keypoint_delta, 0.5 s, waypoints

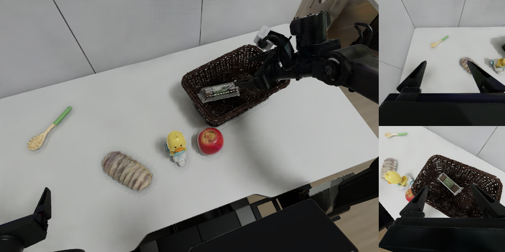R 148 495 401, -68 62 39, 51 3 86, 91. L -320 458 63, -28 50 82, 95 0 32, 91. Camera 677, 0 90 43, 100 0 0

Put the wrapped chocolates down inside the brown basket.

R513448426499490564551484534 L500500500504500501496500499
